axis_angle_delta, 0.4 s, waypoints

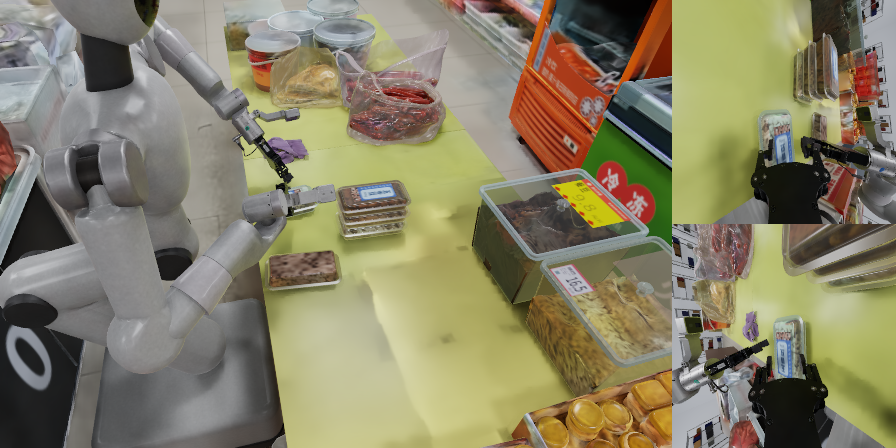R 317 81 87, 27 75 -60, 9 -64 -76, 50. L 325 178 88, 49 -61 -62, 6 -68 73, 50. Camera 242 -848 887, 16 70 -70, 98 -22 0

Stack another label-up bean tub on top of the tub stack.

right position: -0.1 0.8 -2.2; rotation: 0.15 0.85 -0.50 0.3; gripper: 5.0
left position: -2.0 1.1 -2.2; rotation: -0.88 0.47 0.01 4.3; gripper: 5.0
